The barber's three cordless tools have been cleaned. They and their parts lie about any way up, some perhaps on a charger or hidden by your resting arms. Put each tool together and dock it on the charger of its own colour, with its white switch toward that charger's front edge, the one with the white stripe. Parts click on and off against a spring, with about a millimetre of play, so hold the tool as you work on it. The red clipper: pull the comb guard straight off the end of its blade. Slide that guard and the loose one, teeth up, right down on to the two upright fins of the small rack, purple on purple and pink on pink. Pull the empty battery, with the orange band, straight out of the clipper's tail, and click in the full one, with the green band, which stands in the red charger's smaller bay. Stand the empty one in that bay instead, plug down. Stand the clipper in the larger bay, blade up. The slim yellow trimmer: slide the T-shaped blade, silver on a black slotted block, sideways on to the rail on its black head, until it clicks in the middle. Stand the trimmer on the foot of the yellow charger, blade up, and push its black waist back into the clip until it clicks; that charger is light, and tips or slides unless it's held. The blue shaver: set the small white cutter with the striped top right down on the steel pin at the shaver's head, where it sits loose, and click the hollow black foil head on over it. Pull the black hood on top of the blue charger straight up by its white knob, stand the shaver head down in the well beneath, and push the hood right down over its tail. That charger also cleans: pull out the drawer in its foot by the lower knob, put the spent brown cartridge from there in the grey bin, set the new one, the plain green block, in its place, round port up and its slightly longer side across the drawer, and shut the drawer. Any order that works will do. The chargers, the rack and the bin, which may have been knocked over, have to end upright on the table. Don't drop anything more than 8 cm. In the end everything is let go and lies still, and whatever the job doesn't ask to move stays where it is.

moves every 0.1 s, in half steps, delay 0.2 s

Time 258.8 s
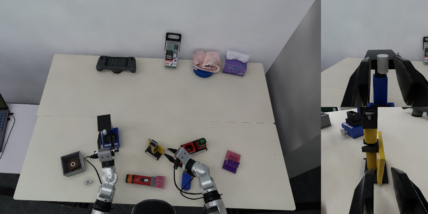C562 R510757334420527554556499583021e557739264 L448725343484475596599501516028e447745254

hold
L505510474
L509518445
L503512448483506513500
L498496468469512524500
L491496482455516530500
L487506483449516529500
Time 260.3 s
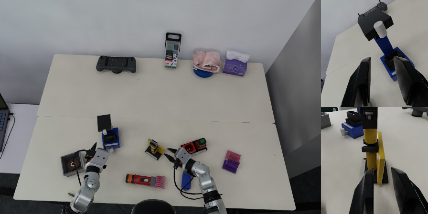C562 R510757334420527554556499583021e557739264 L444730330506541591585545474028e424724254

L475536475445510529500
L475538475445508529500
L473538473445508531500
L471542471445508531500
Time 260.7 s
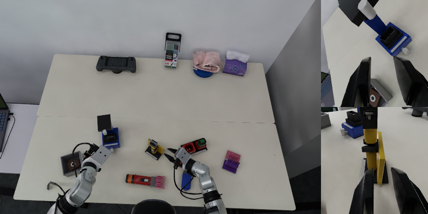C562 R510757334420527554556499583021e557739264 L442733327503567575572551452028e421711260

L466546470446508533500
L466548470446508533500
L462550466446508535500
L460552466448508537500
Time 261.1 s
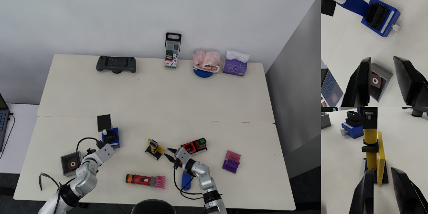C562 R510757334420527554556499583021e557739264 L441737323497584555558546433028e422701265

L464554464448510537500
L466552466450510536500
L466554462450510538500
L464556462450512538500
